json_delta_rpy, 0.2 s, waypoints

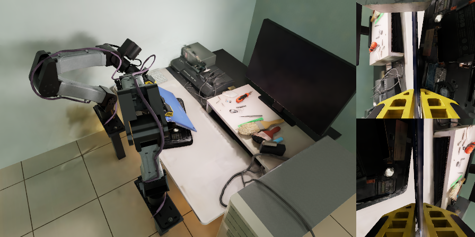R 180 -18 132, 70 -16 -70, 69 -11 71, 6. L 202 146 136, 50 -64 -58, -69 11 -72, 6. Camera -123 -568 787, 36 58 -73, 84 -53 -1

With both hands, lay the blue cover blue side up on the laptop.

{"right": {"position": {"x": -3.1, "y": -7.0, "z": -0.7}, "rotation": {"roll": -2.1, "pitch": 1.4, "yaw": 0.3}, "grip": 0.00}, "left": {"position": {"x": -1.1, "y": -3.4, "z": -2.5}, "rotation": {"roll": -1.7, "pitch": 1.1, "yaw": 0.2}, "grip": 0.00}}
